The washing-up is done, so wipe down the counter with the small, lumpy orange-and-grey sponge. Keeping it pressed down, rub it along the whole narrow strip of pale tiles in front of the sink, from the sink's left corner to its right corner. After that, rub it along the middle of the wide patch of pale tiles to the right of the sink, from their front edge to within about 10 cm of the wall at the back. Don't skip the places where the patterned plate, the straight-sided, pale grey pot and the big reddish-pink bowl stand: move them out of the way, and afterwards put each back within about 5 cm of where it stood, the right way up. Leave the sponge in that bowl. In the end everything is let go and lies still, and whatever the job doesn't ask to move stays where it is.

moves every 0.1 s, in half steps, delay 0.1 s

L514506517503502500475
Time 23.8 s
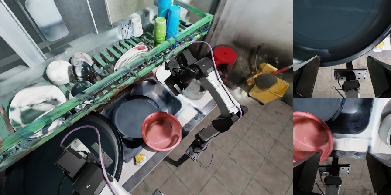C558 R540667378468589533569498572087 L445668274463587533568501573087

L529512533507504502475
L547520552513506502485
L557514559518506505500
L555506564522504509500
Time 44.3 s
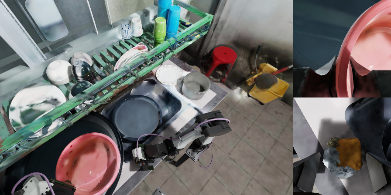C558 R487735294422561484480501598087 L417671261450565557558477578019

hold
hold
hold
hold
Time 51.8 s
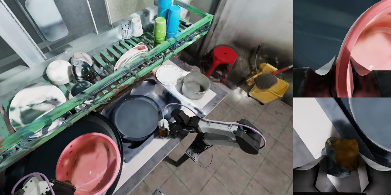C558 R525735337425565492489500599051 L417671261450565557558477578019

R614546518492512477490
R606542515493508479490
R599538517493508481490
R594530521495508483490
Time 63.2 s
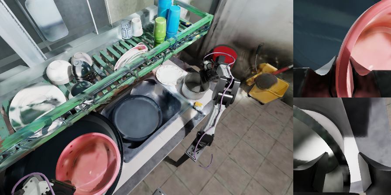C558 R609726438480587544593504536056 L417671261450565557558477578019

R503488506
R503486506
R501486504
R501486504
R501486504
R501486504
R503486506
R503488503
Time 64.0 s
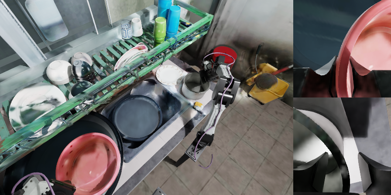C558 R609726438480587545593503536056 L417671261450565557558477578019

R500494500
R499500493
R499500493
R499500493
R499500493
R499500493
R499502493
R499500496
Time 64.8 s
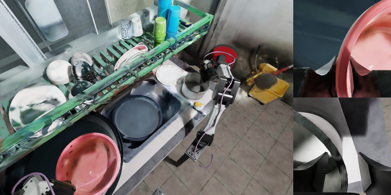C558 R609724439480587545593503536056 L417671261450565557558477578019

hold
hold
hold
R499500499499500501460
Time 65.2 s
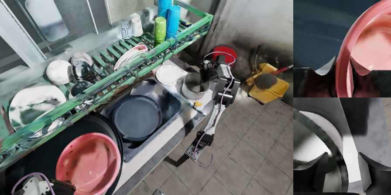C558 R609724438480587545593503536056 L417671261450565557558477578019

R500500500499500501460
R500500500499500501460
R500500500500500500483
R500498500500500500493
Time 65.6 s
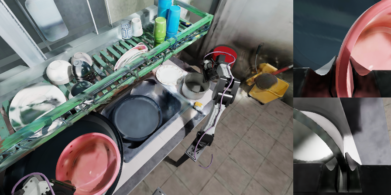C558 R609724438480587544593503536006 L417671261450565557558477578019

hold
R500484500
R500472500
R498442504506500503497
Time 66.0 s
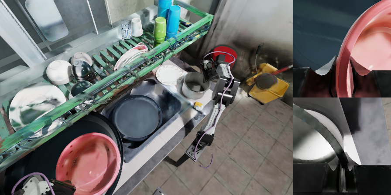C558 R610724438481588544593502536005 L417671261450565557558477578019

R496414510511498503497
R494396514515498505497
R494388517518498505497
R491418505513498505497
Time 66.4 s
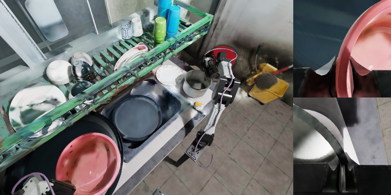C558 R610717440483588544594501535005 L417671261450565557558477578019

R489448494506498506497
R488472487501498507497
R489478488501498507497
R490480493501498507497
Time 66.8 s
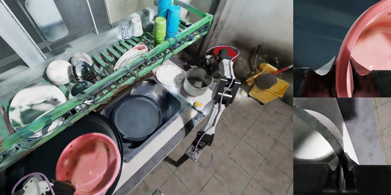C558 R610714439482588544594501535005 L417671261450565557558477578019

R492484494503498506497
R492482497503498506497
R493482498506498506497
R493482501506498506497
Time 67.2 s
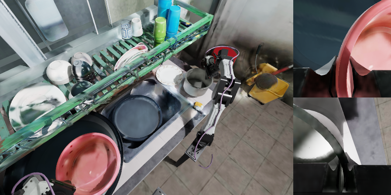C558 R610714438482589542594502535005 L417671261450565557558477578019

R493480501506498506497
R493480501506498506497
R493480501506498506497
R493480501506498506497
R493480501506498506497
R494480503506498506497
R494480503507498504497
R494480506507498504497
R496482504507498504497
R494482503507498504497
R479472492507498504497
R465462481506498503497
R446456460504494504497
R429446443507492504497
R424438437510492504497
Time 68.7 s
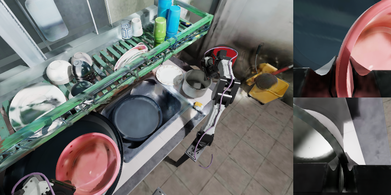C558 R606715435480590539593504537005 L417671261450565557558477578019

R428440433511492503497
R434450436513490502497
R435464435511490503497
R456472459511494503497
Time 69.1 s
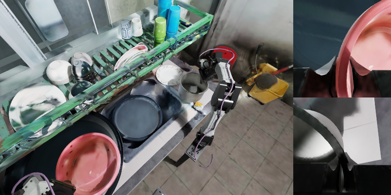C558 R595710423477590537590505543005 L417671261450565557558477578019

R459474462514492503497
R456478456514492503497
R445480436511488503497
R454476455511490503497
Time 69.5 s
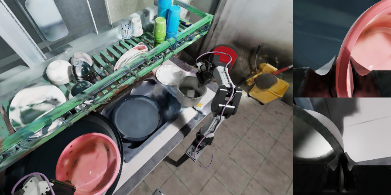C558 R589709414476590536588505547005 L417671261450565557558477578019

R456478456514490503497
R456486448513490505497
R448494428510488504497
R457488449510490504497
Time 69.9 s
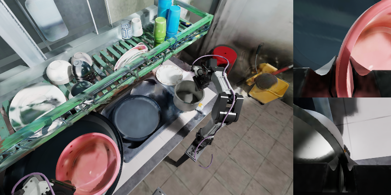C558 R583708405474590536585504552005 L417671261450565557558477578019

R459488454511490503497
R459496448510490504497
R452504427507488504497
R463500447507492504497
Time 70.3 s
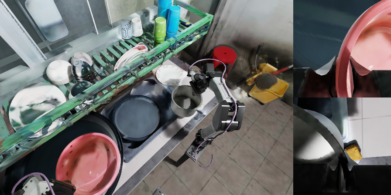C558 R576708396471589535581504558005 L417671261450565557558477578019

R464504451508494506497
R465514445507496504497
R459526431504494504497
R461534438506494503497
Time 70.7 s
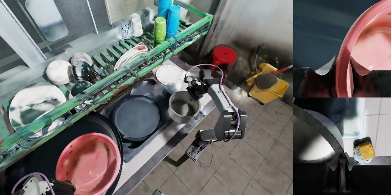C558 R571710386468589533577504563005 L417671261450565557558477578019

R469540455508496503497
R482536478508500503497
R490534496510504502497
R493530510514504503497
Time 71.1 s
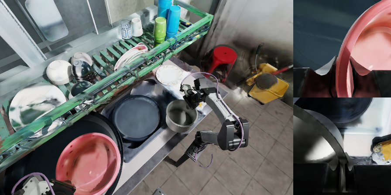C558 R566717376466590529574506567005 L417671261450565557558477578019

R493522513514504503497
R493522513513504502497
R494520514513504502497
R495518515513504502497
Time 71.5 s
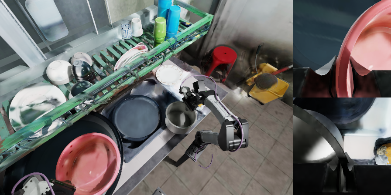C558 R566721375466589530574506567005 L417671261450565557558477578019

R498520513511504503497
R497516514511504503497
R495518513511504503497
R497516511508504503497
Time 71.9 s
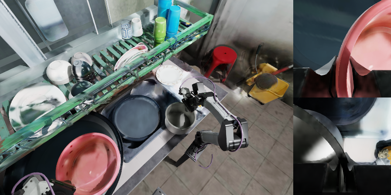C558 R566724376467589531574505567005 L417671261450565557558477578019

R495506513508504503497
R498500510507504502497
R497500508507504502497
R497500508506504503497
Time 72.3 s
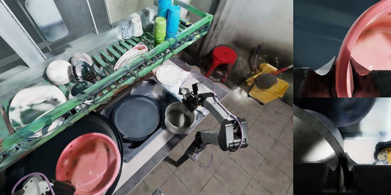C558 R566725376466589532575504567005 L417671261450565557558477578019

R497500508506504503497
R497500508506502503497
R497500508507502502497
R497500508507502502497
R497500508506504503497
R497500508506502503497
R497500508507502502497
R497500508507504502497
R497500508506504503497
R497500508507502502497
R497500508507502502497
R497500508506502503540
R497500508507502502540
R500500508507502502540
R500500508507502502514
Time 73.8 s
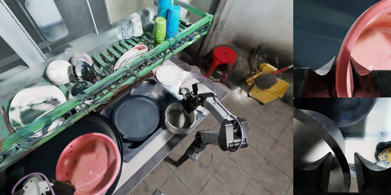C558 R565724376466588532575505566044 L417671261450565557558477578019

R503480506507502502509
R506462503508502500500
R511422497507502499500
R517394489
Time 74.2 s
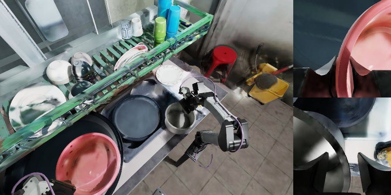C558 R565721377465588533575505566055 L417671261450565557558477578019

R522390479
R526404467
R527430458492500497500
R525444457490498496500
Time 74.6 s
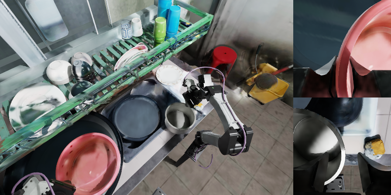C558 R566702378465585538576502565055 L417671261450565557558477578019

R523462484490504504500
R520474509488510511500
R516502543485518519500
R508526564482522525500
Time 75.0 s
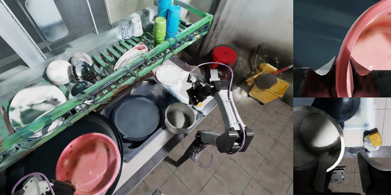C558 R570694377463585537578507562055 L417671261450565557558477578019

R501528554487518521500
R500524569492520524500
R501516585498524527500
R505512581501522524500
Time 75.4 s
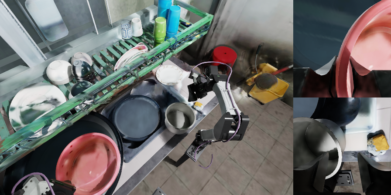C558 R570699384457585529582524552055 L417671261450565557558477578019

R506518585498524527500
R505518589496526528500
R505512578499522523500
R506518582497524525500
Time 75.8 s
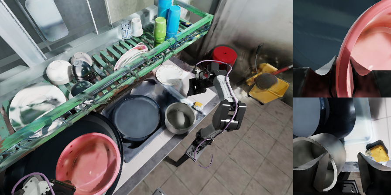C558 R571703395450581530584537539055 L417671261450565557558477578019

R509516585494526531500
R509512574497522525500
R512518577494524528500
R511518578491524531500
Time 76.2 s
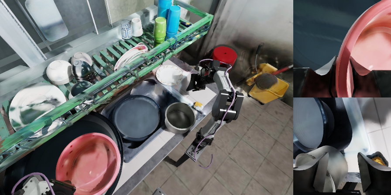C558 R573706405444576531582550527055 L417671261450565557558477578019

R511512570497520525500
R515518574494522528500
R515516574489524532500
R522518592486528538500
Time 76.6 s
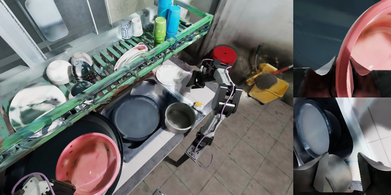C558 R574709415437571533577562515055 L417671261450565557558477578019

R526524594482528542500
R525526590481528543500
R523524588479528545500
R515532582479526542500
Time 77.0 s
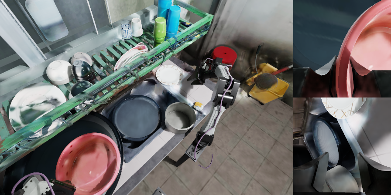C558 R578713429430562536565576497055 L417671261450565557558477578019

R508538575479522539500
R504538560484518532500
R499538542488514525500
R496536531492512518500
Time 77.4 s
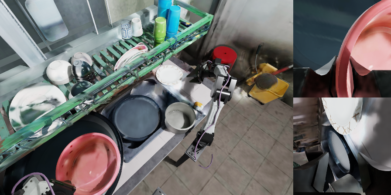C558 R578719439424553537550584482055 L417671261450565557558477578019

R495536527495508513500
R495540521497506508500
R497542517496506507500
R497538511497504506500
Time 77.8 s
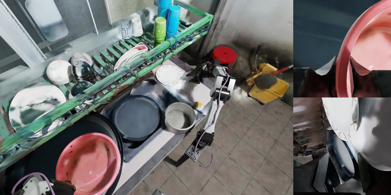C558 R578722442423550539545586477055 L417671261450565557558477578019

R493538507497502506500
R490542504497500506500
R487546501496500507500
R486548500494500506500
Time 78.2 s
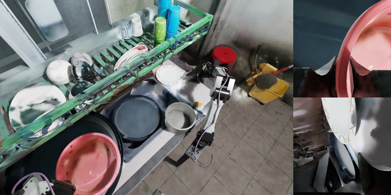C558 R578723444423550541543587476055 L417671261450565557558477578019

R486542497496500504500
R486540494
R489536494
R490534493
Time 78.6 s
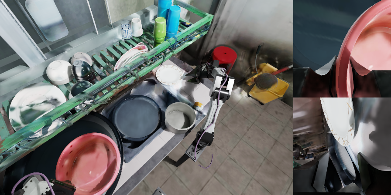C558 R578725445423549541542587475055 L417671261450565557558477578019

R490534493
R490534493
R490534493
R492534491
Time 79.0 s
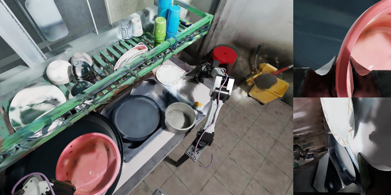C558 R578725445423549542542587475055 L417671261450565557558477578019

R490534490
R489534491
R492534491
R492532491
R492532491
R487538493497498503471
R486544494497498503471
R482554498496498504482
R479562501494498503500
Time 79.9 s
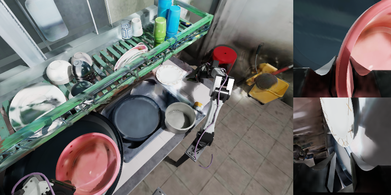C558 R577725445423549542542587476027 L417671261450565557558477578019

R477570502494498503500
R476570504
R474566505
R472564508
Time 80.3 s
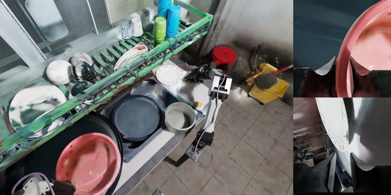C558 R575730447423549541542587475027 L417671261450565557558477578019

R467560509
R467558509
R474550505
R480546505
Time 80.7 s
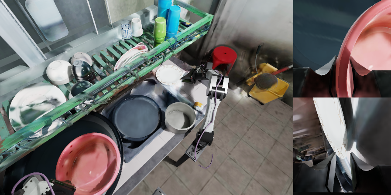C558 R570734449422548540541588476027 L417671261450565557558477578019

R484544504
R484546504
R482546504
R480544505
